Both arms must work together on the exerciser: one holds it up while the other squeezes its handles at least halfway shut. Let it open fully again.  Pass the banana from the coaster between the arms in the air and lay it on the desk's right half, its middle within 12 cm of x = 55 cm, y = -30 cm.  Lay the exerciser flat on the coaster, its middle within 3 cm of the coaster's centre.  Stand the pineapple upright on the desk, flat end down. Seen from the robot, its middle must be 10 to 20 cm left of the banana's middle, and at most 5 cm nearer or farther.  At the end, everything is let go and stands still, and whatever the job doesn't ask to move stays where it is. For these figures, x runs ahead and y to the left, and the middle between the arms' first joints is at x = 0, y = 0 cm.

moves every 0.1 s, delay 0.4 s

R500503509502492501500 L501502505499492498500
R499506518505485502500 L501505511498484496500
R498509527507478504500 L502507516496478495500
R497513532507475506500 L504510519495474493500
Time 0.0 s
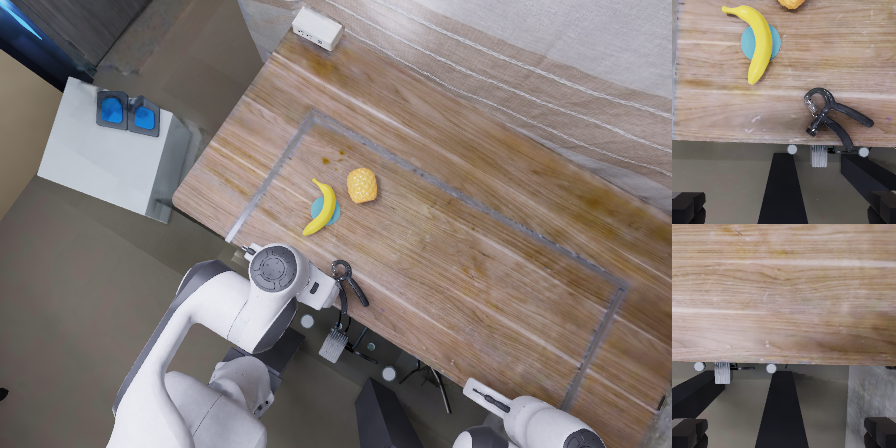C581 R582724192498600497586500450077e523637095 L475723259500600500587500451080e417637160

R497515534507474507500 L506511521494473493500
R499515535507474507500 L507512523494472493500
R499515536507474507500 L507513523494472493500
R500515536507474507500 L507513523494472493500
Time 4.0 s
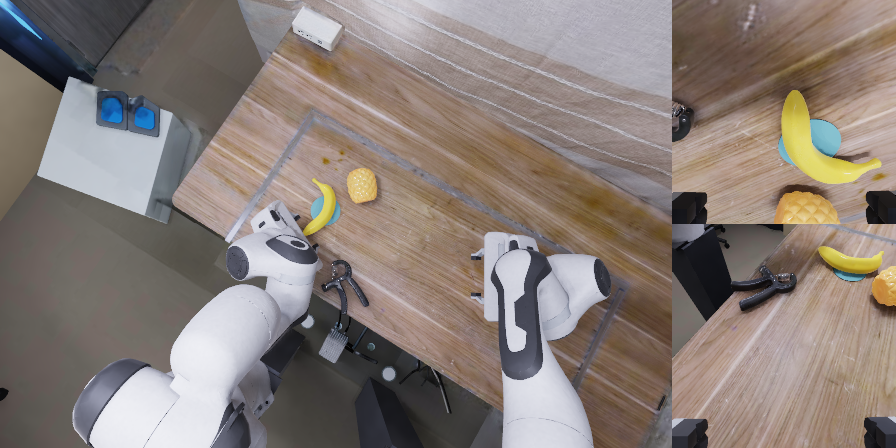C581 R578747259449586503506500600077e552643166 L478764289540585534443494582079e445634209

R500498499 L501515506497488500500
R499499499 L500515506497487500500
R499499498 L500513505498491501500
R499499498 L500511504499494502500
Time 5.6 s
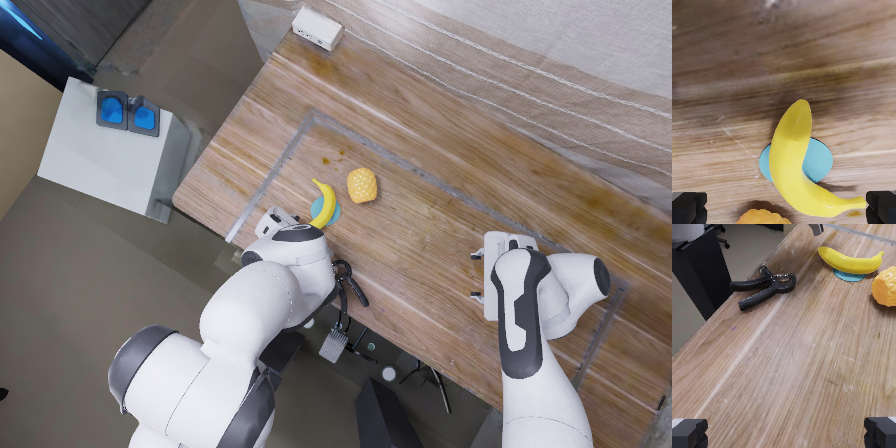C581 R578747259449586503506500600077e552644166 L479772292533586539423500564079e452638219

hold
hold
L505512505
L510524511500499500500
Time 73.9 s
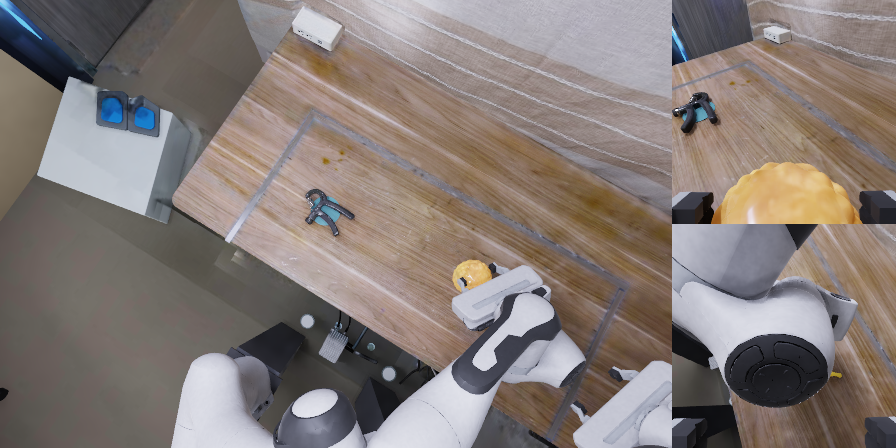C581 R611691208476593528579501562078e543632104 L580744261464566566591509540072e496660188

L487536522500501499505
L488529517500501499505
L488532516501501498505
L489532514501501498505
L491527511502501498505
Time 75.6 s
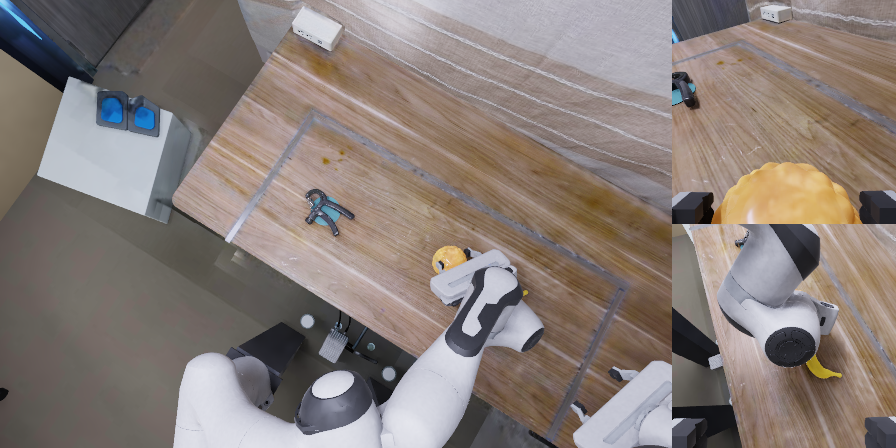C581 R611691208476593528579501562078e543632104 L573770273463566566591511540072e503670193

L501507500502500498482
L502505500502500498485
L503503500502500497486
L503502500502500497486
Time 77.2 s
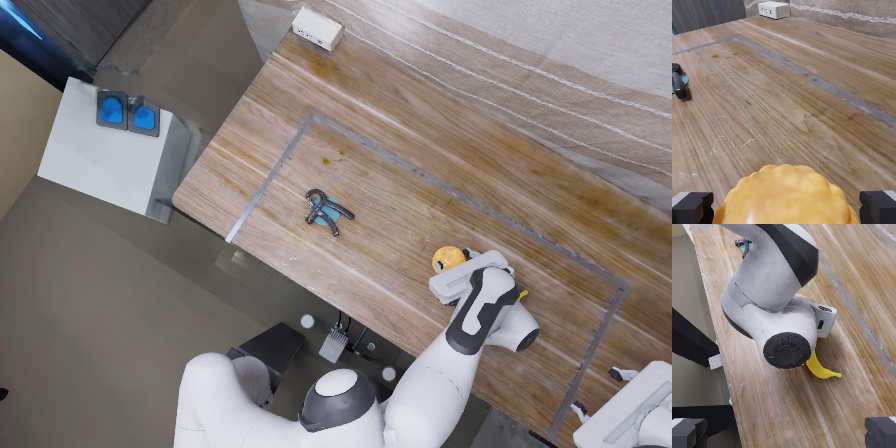C581 R611691208476593528578501562078e543632104 L574774273465566567591508540072e504672194

L499500499499500500505
L499500499499500500505
L499500499500500500505
L499499499500500500505
L499499499500500500505
L499499499500500500505
L499499499500500500505
L499499499500500500505
L499499499500500500486
L499499499500500500486
L499499499500500500488
L500498499500500500491
L500498499500500500491
L500498499500500500491
L500498499500500500514
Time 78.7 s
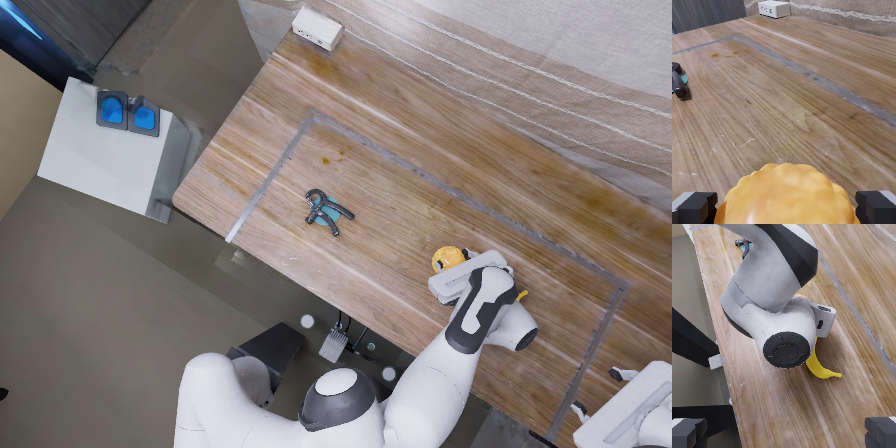C581 R611691208476593528578501562078e543632104 L573775273465566567591508540068e504672194

L500498499500500500510
L500499500500500500509
L500499500500500500506
L500500500500500500506
L500500500500500501506
L500501500500500501506
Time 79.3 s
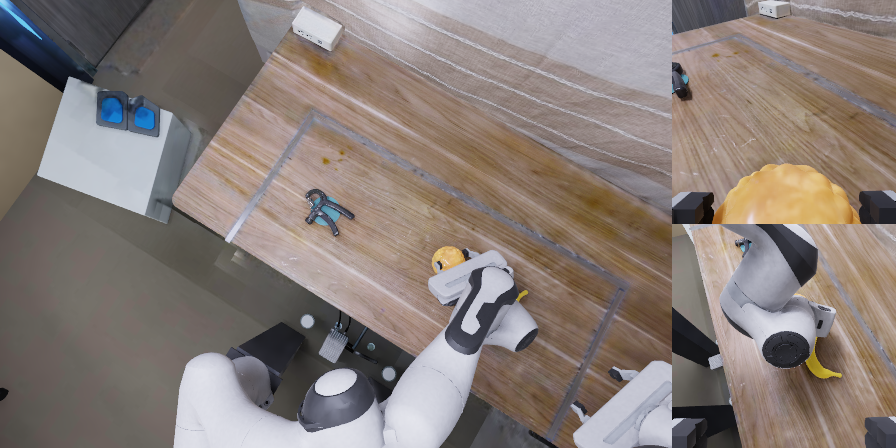C581 R611691208476593528578501562078e543632104 L573774273465566566591508540072e504672194

L500501500500500501506
L500501500500500501506
L500500500500500501506
L500498500500500501506
L500495500500500501506
L500495501500500501506
L500496501500500501506
L500496501500500501506
L499496501500500501506
L499496501500500501506
L499496501500500501506
L499497501500500501506
L499497501500500501506
L499498501500500501506
L499499501500500501506
L500500501500500500506
L500500500500500500506
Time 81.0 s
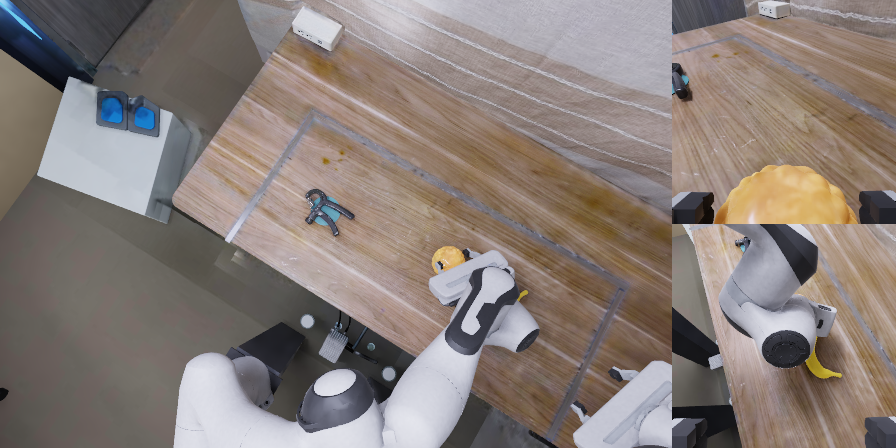C581 R611691208476593528578501562078e543632104 L574773273465566566591508540072e504671194

L500500500500500500506
L501483498500500500506
L502465496500500500506
L492451490500503500506
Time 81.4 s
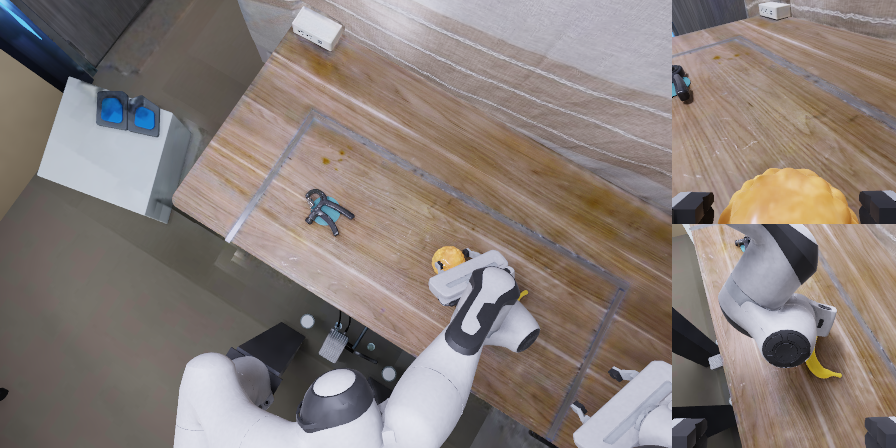C581 R611691208476593528578501562078e543632104 L573773273465566566591509540072e503671194

L482443484500506499506
L468452479500509499506
L457464475499511500506
L452476473498512499506
L460487477497510498506
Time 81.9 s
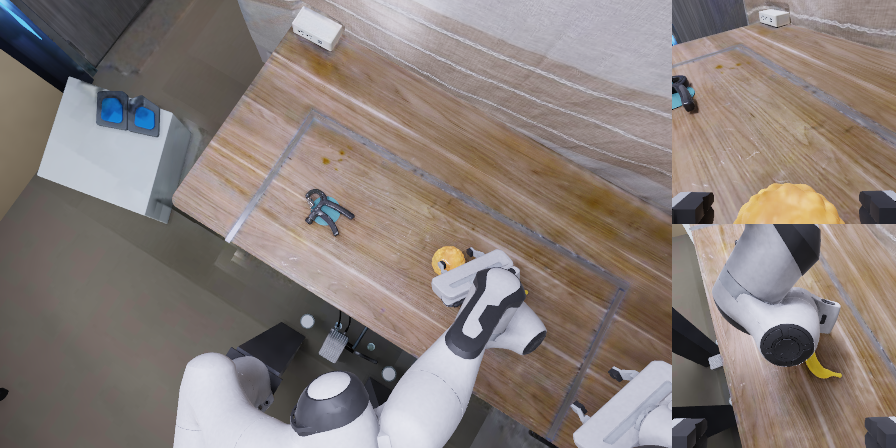C581 R611691208476593528578501562078e543632104 L574764272465565567592509539072e500666193

L461489478497510496506
L461488478498510496506
L460486478498511495506
L466488479498509495506
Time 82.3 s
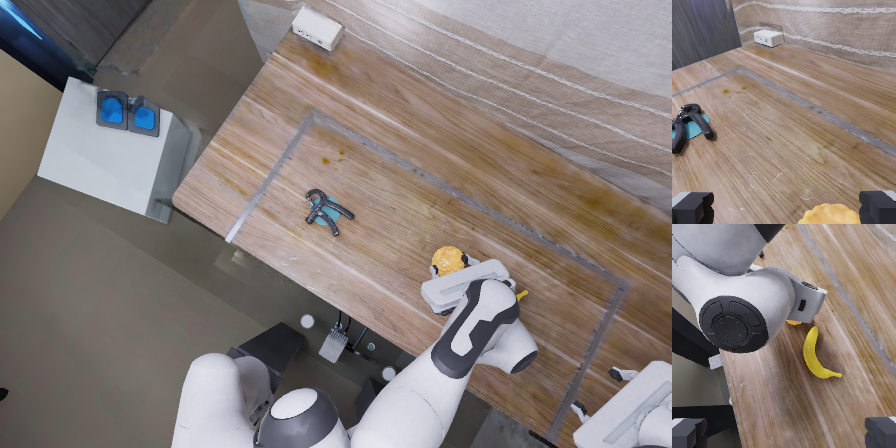C581 R611691208476593528578501562078e543632104 L564752267470563571595511530072e489653190

L469489479497508495506
L473490482497507495506
L477491484498506495506
L481493486498505495506
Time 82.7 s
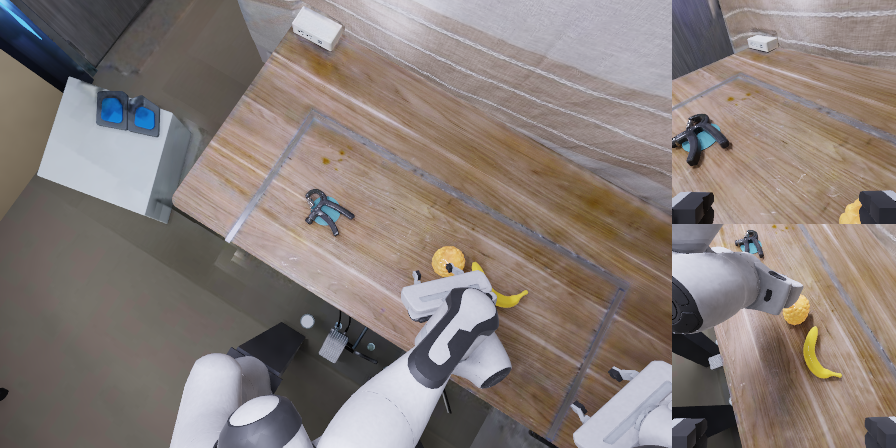C581 R611691208476593528578501562078e543632104 L554748263477563574597513520072e478644190

L485494488498505495506
L489495490498504495506
L491496491498503495506
L493497492499503495506
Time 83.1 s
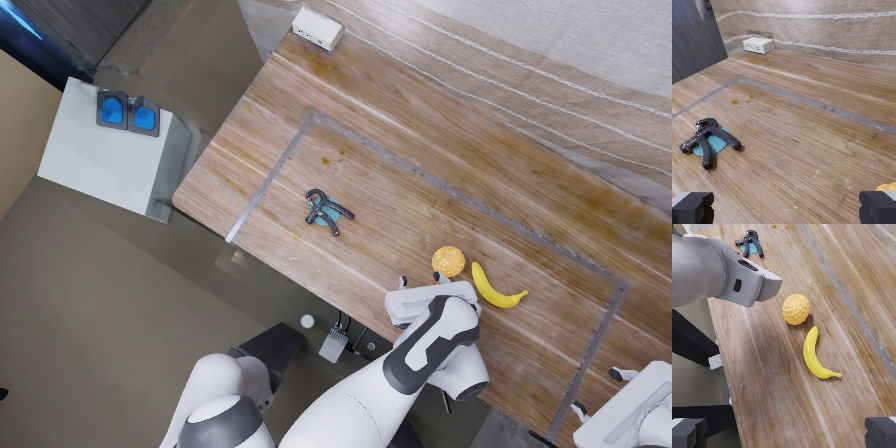C581 R611691208476593528578501562078e543632104 L545744259482564575598513513072e467637191

L493497492499502495506
L494498493499502495506
L495498494499502495506
L498499495499501496506
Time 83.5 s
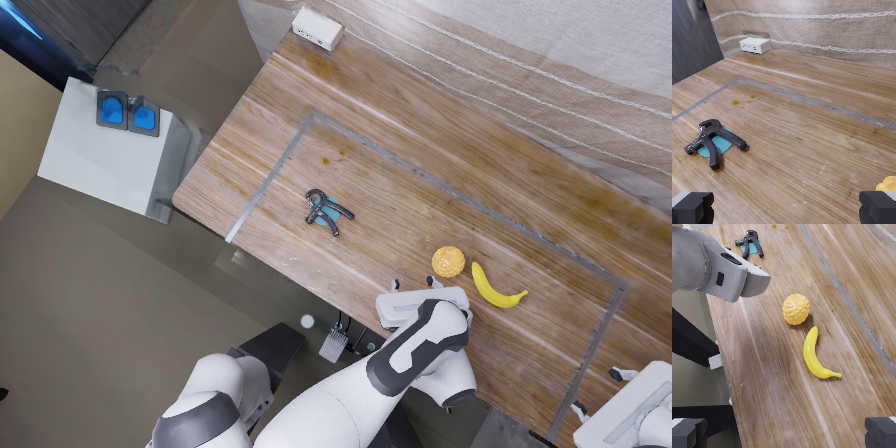C581 R611691208476593528578501562078e543632104 L541742257485565575599513509072e460635193

L500500496499500496506
L502500497499500496506
L503501498500500496506
L503501498500500496506
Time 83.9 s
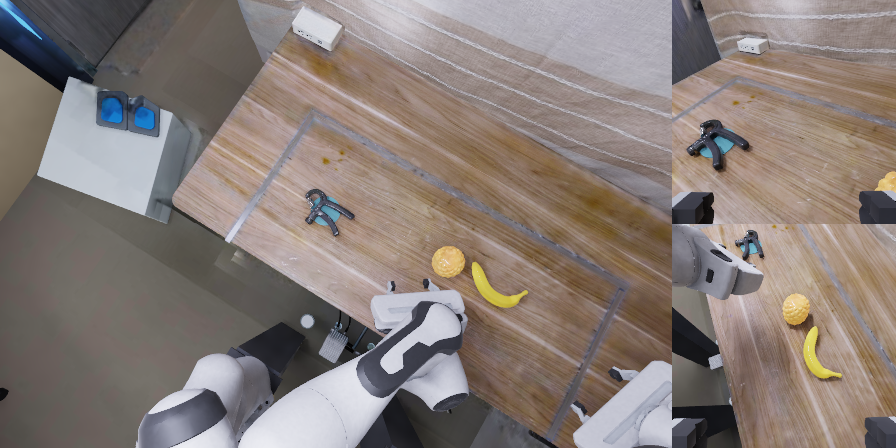C581 R611691208476593528578501562078e543632104 L539742256487565575599512506072e456634194

L503501498500500496506
L502501499499500497506
L501501500499500498506
L500500500500500499506
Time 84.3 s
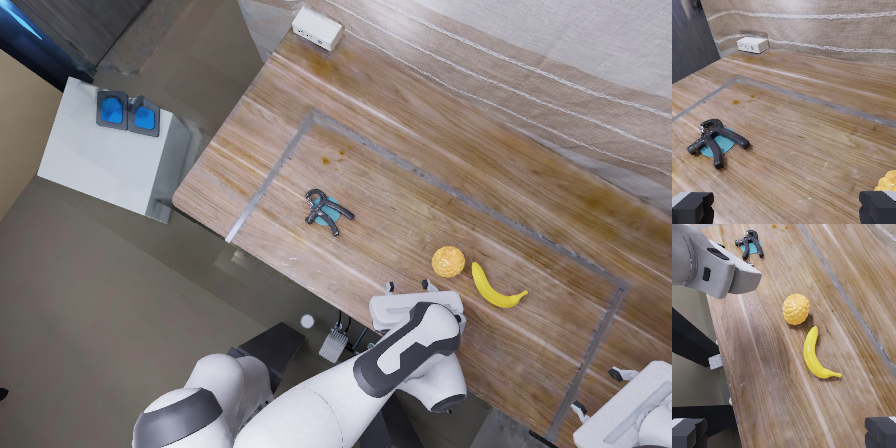C581 R611691208476593528578501562078e543632104 L539741255488565575599511506072e455633194

L500500500500500500506
L500500500500500500506
L500500500500500501506
L500500500500500501506
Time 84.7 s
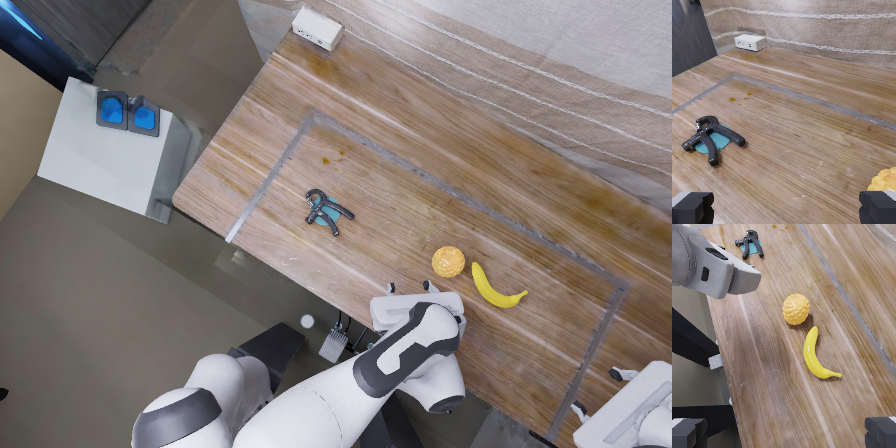C581 R611691208476593528578501562078e543632104 L539742255490566574599508506072e455633194

L500500500500500501506
L500500500500500501506
L500500500500500501506
L500500500500500501506
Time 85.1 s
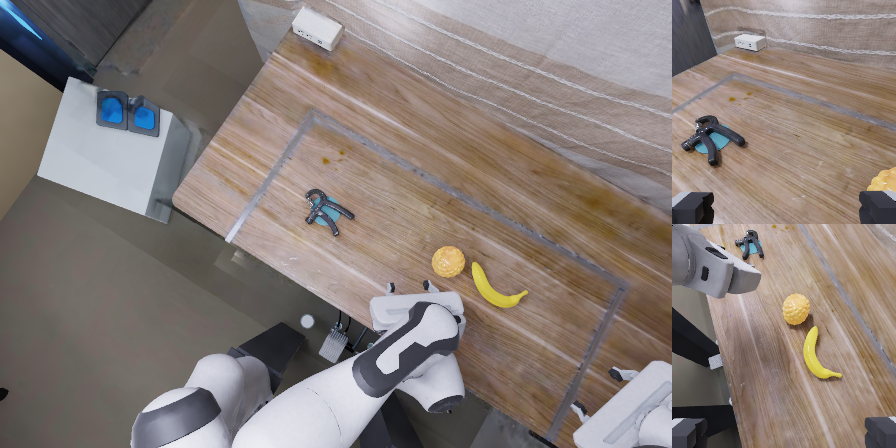C581 R611691208476593528578501562078e543632104 L539742255490566574599508506072e455633194

L500500500500500501506
L500500500500500501506
L500500500500500501506
L500500500500500501506
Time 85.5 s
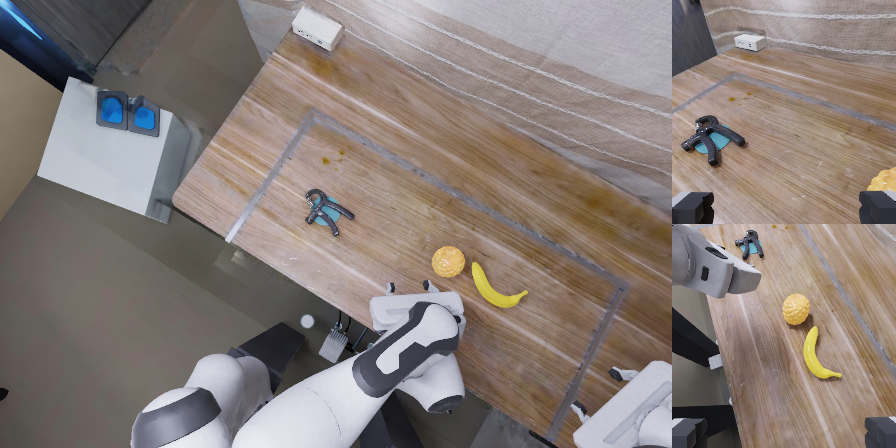C581 R611691208476593528578501562078e543632104 L539742255490566574599508506072e455633194

L500500500500500501506
L500500500500500501506
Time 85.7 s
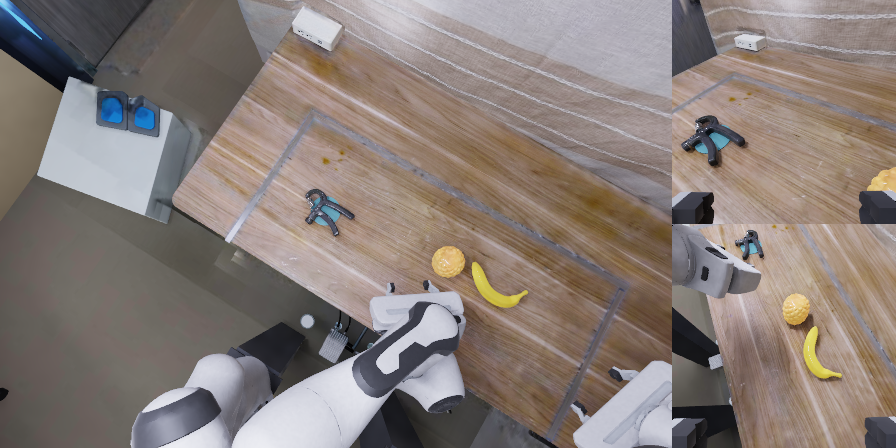C581 R611691208476593528578501562078e543632104 L539742255490566574599508506072e455633194

done
